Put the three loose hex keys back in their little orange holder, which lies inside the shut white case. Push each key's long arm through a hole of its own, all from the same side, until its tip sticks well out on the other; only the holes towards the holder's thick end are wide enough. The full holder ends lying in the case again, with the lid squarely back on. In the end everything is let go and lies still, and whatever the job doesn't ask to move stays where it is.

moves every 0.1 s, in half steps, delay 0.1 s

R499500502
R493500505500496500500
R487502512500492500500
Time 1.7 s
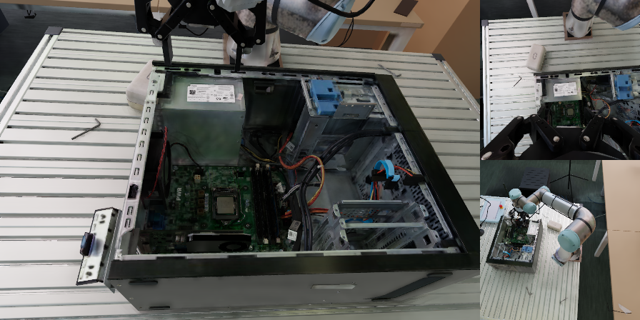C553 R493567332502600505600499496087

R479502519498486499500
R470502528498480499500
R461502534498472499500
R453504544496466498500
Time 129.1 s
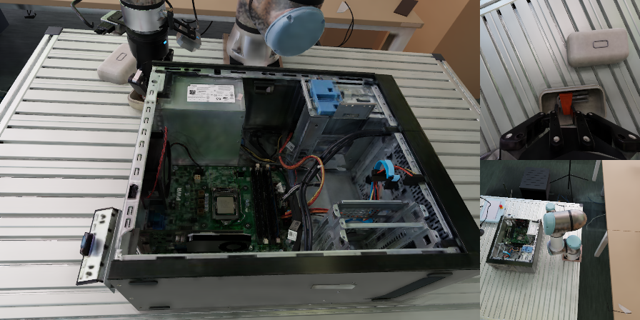C553 R464622378500600500537500593030

R500500500500500500514
R500500500500500500514
R500498500500500500514
R500498500500500500514
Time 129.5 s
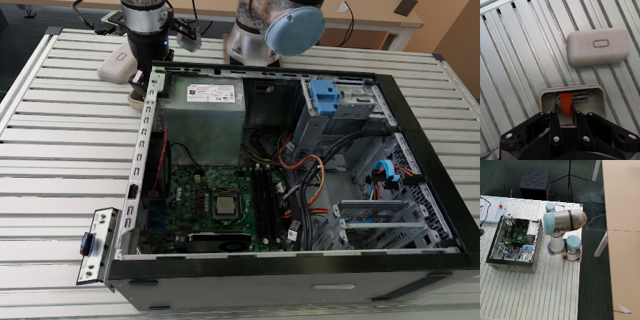C553 R464622377500600500537500593031

R500498500500500500512
hold
hold
hold
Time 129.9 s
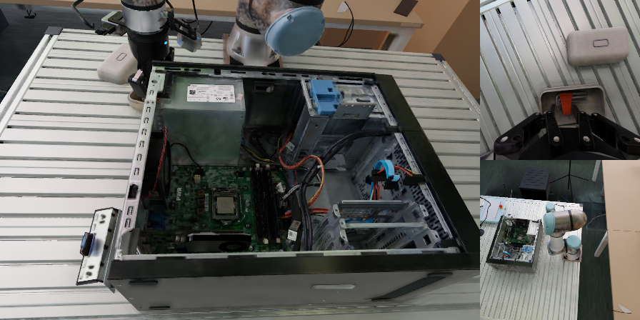C553 R464622378500600500537500593044

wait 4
R500466500
R500430500
R485408512500486500540
R471400526500472500540
R459400537500460500540
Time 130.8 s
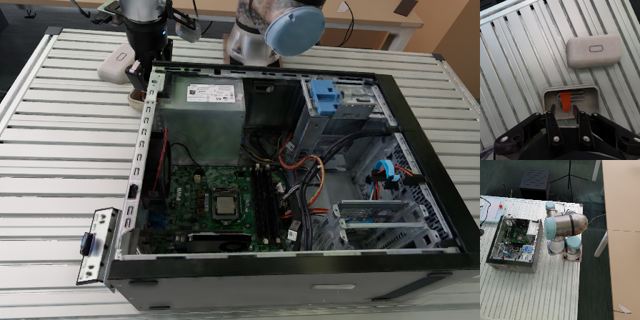C553 R463616378500600500536500593044

R450402546501452498540
R459428537501414498533
R471450526501378498518
R483472516500346500500
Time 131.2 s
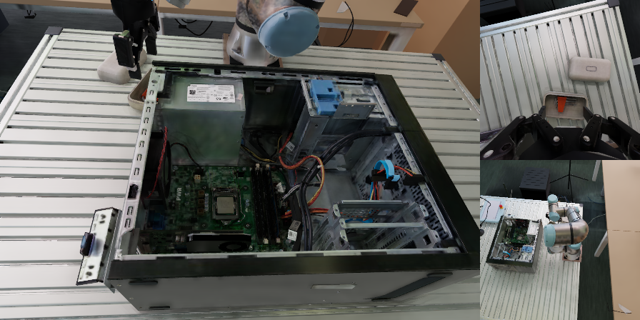C553 R458605382500600500514500599084

R492486507500326500500
R496494504500314500500
R499498502500306500500
R499500502500348500500
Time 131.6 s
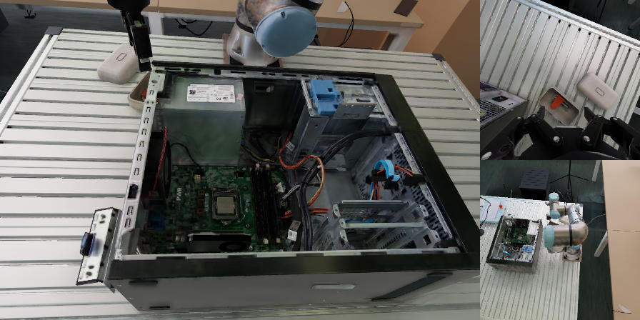C553 R456602384500600500451500587088

R499500502500388500500
R500500500500426500500
R502500501500460500500
R495504506501478498500
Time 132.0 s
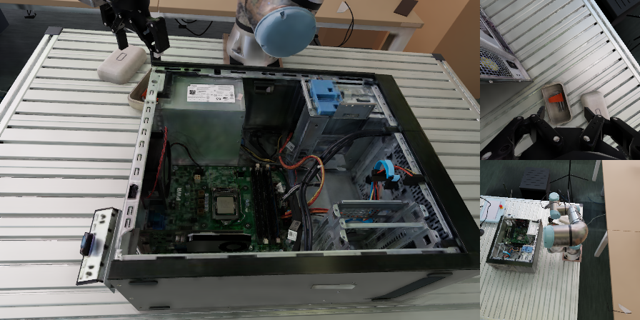C553 R456602384500600500414500552088

R478512521501486498500
R453524544501484498500
R429536570500480500500
R413546593500474500500
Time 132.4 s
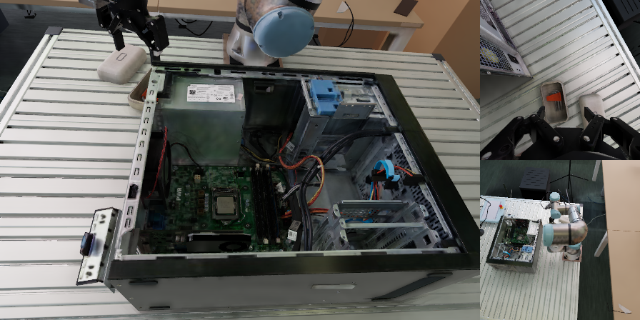C553 R454603386500600500410500545088

R408552612500472500500
R413556620500472500500
R425552614500474500500
R444544593498480499500
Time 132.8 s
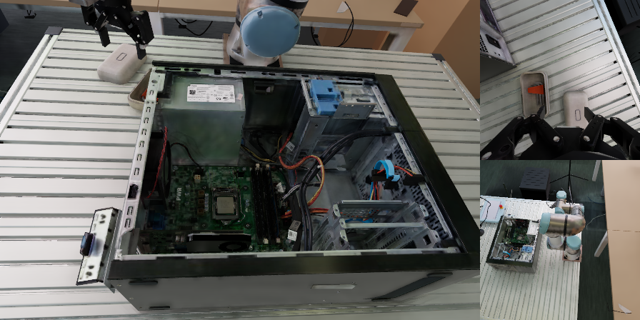C553 R443608398500600500406499534088

R466530563498486499500
R481520538499492497500
R492512521
R497508510
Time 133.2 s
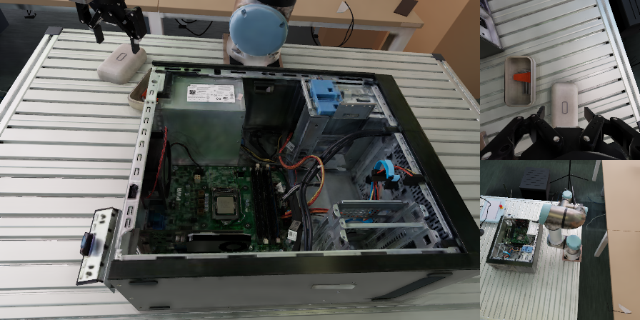C553 R438612407500600500404500528088

R497504505
hold
hold
hold
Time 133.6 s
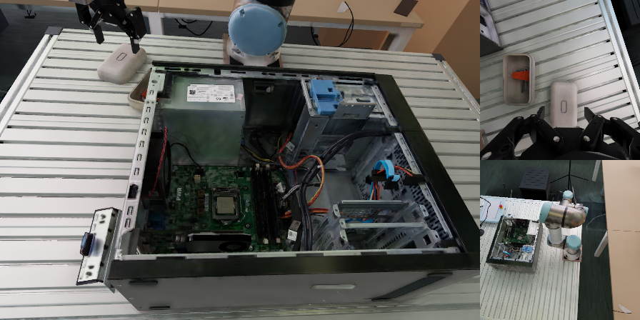C553 R437613407501600500404501527088

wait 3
R501522498
R501562498499502502500
R504582497
R504572496
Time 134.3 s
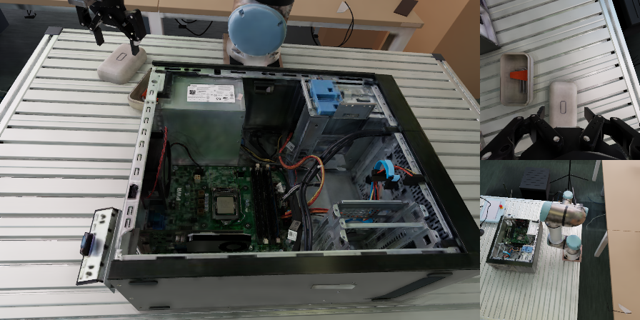C553 R437616408500600500404500527088

R506552496
R504530497
R504516497
R503508499
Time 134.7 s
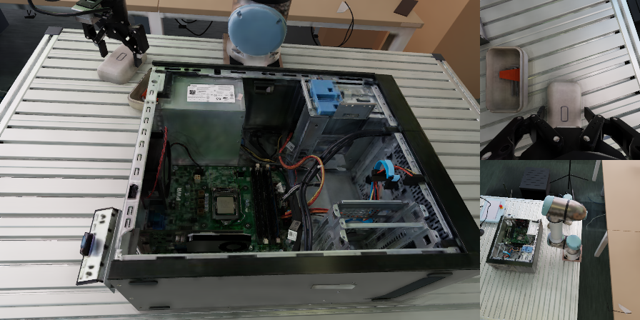C553 R437623408500600500404500528088

R503504499
hold
hold
hold
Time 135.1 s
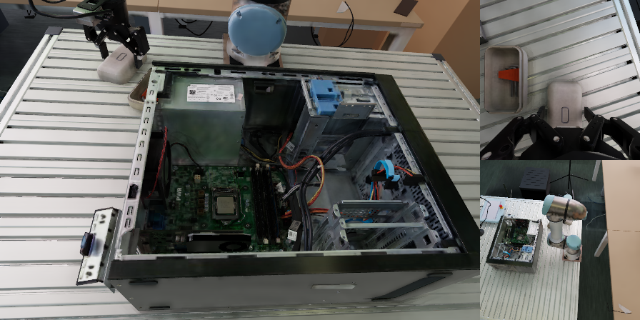C553 R437623407500600499404500528088

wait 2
R500498500501500498477
R500498500501500498477
R500498500502500501477
hold
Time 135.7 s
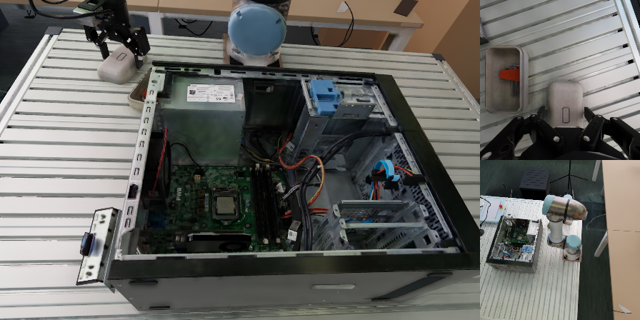C553 R438623407501600499404501528082

R498500499502500501488
R498500499500500500490
R500500500500500500490
R500500500500500500490
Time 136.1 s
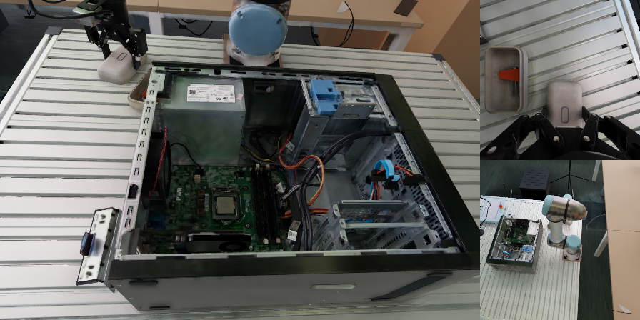C553 R437623407500600500404500528076

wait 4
R500466500
R500430500
R513388484
R523354467
R525380468
